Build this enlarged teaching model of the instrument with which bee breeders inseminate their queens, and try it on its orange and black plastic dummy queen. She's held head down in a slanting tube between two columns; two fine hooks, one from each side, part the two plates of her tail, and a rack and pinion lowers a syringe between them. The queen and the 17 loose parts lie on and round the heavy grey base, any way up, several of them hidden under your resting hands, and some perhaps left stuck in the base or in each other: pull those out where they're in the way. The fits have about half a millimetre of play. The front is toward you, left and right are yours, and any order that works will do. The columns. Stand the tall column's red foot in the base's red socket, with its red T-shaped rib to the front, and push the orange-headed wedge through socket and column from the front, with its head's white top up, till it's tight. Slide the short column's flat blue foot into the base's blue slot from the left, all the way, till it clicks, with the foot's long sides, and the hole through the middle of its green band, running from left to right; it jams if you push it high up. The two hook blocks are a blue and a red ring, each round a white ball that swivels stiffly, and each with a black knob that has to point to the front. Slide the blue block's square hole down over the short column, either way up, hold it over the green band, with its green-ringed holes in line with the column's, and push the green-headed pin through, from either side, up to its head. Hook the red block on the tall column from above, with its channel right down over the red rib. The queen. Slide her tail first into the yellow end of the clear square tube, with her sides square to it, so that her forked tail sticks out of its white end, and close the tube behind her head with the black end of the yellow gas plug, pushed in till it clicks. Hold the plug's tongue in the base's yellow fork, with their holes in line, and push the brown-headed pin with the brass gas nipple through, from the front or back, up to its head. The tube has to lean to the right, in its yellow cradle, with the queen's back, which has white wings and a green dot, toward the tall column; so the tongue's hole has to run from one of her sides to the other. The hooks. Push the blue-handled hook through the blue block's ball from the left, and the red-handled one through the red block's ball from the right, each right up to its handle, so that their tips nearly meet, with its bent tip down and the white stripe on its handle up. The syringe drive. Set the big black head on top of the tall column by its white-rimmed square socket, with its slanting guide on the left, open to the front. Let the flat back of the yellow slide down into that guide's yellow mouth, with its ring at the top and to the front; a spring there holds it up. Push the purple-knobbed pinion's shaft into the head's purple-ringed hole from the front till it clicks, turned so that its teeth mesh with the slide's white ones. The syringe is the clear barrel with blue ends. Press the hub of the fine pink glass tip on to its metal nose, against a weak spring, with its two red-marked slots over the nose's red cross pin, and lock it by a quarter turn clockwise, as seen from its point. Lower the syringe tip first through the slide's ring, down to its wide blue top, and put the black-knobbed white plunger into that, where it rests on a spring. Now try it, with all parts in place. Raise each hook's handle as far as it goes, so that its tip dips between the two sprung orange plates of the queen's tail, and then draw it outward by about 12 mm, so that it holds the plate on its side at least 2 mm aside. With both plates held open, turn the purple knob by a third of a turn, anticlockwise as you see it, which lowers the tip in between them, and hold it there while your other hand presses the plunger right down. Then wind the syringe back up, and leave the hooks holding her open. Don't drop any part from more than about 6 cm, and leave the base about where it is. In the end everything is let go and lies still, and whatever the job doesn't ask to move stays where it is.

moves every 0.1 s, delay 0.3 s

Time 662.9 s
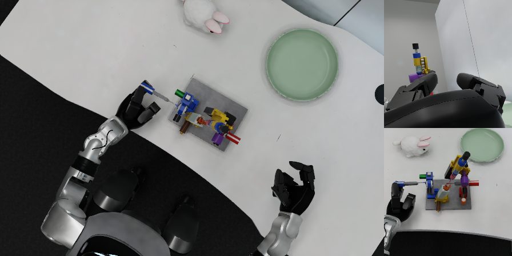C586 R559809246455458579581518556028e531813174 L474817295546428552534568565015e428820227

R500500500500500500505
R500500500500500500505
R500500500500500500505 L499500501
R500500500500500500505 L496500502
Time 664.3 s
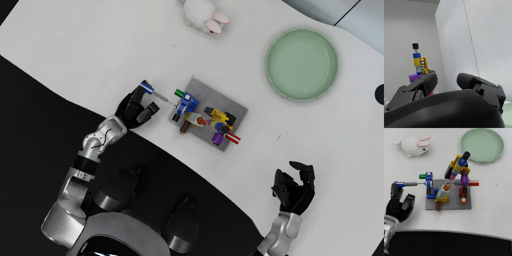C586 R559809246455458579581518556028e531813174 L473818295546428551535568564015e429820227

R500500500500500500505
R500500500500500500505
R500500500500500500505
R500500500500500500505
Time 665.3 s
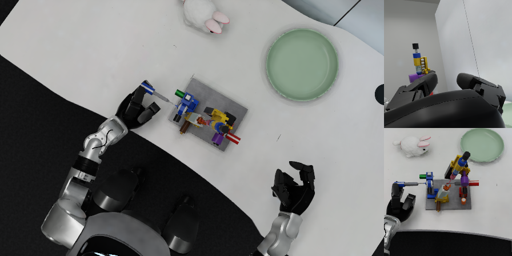C586 R559809246455459579581518556028e531813174 L473818295547428551534568565015e429820227

R500500500500500500505 L501501500
R500500500500500500505 L503501499
R500500500500500500505 L504501498
R500500500500500500505 Le506502496
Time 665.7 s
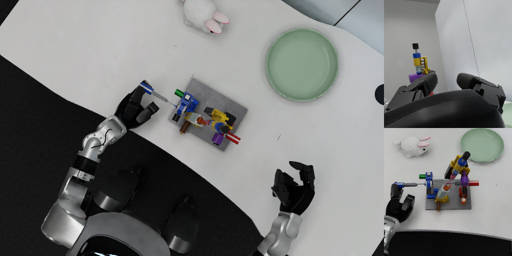C586 R559809246455459579581518556028e531813174 L473819295546428551535568565015e429820227

R500500500500500500505 Le505501497
R500500500500500500505 L498500501
R500500500500500500505 L497499502
R500500500500500500505 L498499502
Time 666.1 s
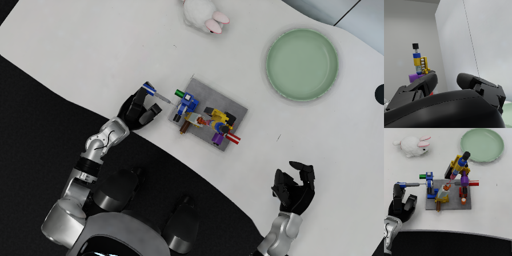C586 R559809246455459579581518556028e531813174 L475819294546428552535568564015e430821226

R500500500500500500505
R500500500500500500505
R500500500500500500505
R500500500500500500505
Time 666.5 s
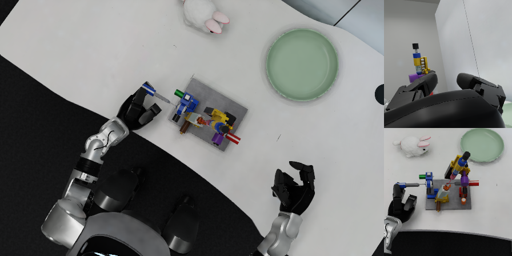C586 R559809246455459579581518556028e531813174 L474819295546428552534568565015e431821226

R500500500500500500505 L502499499499500502490
R500500500500500500505 L504499498498500504490
R500500500500500500505 L505497497498499504490
R500500500500500500505 L506498496498499504490
R500500500500500500505 L506499495499500503490
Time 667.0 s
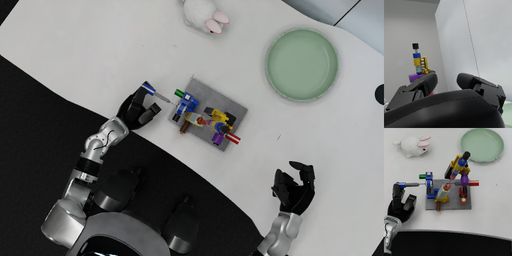C586 R559809246455459579581518556028e531813174 L475819295548429552532569564015e431821226

R500500500500500500505 L507500495
R500500500500500500505 L507501495
R500500500500500500505 L508502495
R500500500500500500505 L507501495
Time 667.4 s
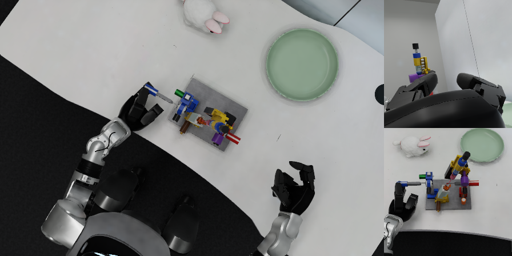C586 R559809246455459579581518556028e531813174 L476818294550432554530571563015e432821225

R500500500500500500505 L507501495
R500500500500500500505 L506501495
R500500500500500500505 L506501495
R500500500500500500505 L506501495
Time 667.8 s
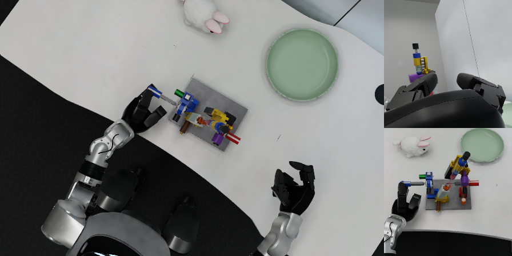C586 R559809246455459579581518556028e531813174 L479818293550432554530572563015e433821224

R500500500500500500505 L507502495
R500500500500500500505 L505502496
R500500500500500500505 L503501497
R500500500500500500505 L502501497
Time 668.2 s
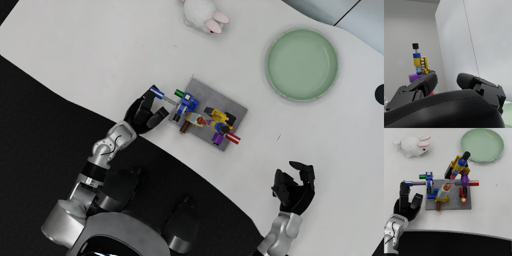C586 R559809246455459579581518556028e531813174 L480818292549432554529571564015e434821224

R500500500500500500505 L501501497
R500500500500500500505 L501501498
R500500500500500500505 L501501498
R500500500500500500505 L501501498
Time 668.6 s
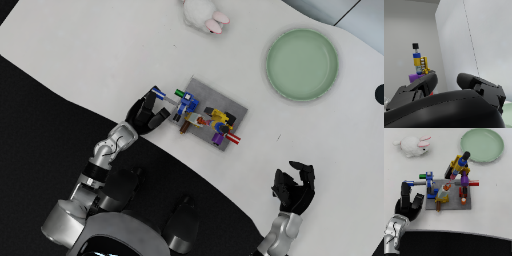C586 R559809246455459579581518556028e531813174 L481818292549432554529571564015e435822223

R500500500500500500505
R500500500500500500505
R500500500500500500505
R500500500500500500505
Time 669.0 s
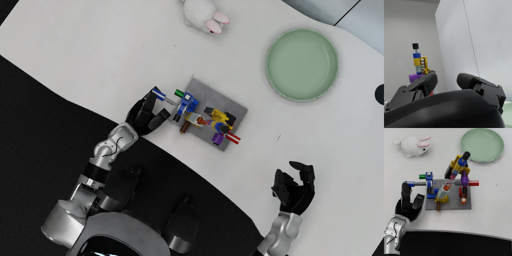C586 R559809246455459579581518556028e531813174 L481818291550432554529572563015e434822223

R500500500500500500505 L498500501501500499490
R500500500500500500505 L496500502502500498490
R500500500500500500505 L498501501506500497490
R500500500500500500505 L501501500508500496490
R500500500500500500505 L502501500503500499490
R500500500500500500505 L502501500497500502490
R500500500500500500505 L502500500493500504490
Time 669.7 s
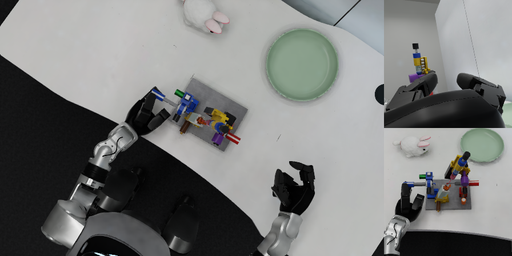C586 R559809246455459579581518556029e531813174 L480818291547427550531567567015e434822223

R500500500500500500505 L502499500491501504490
R500500500500500500505 L502500499489501504490
R500500500500500500505 L502500498488501505490
R500500500500500500505 L501500498497500501490
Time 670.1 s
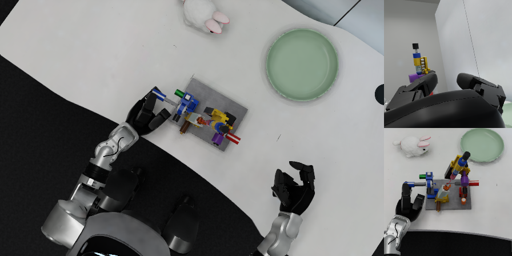C586 R559809246455459579581518556029e531813174 L481818291550432554528572564015e435822223

R500500500500500500505 L502499498506501496490
R500500500500500500505 L502500499508501495490
R500500500500500500505 L501501500504500498490
R500500500500500500505
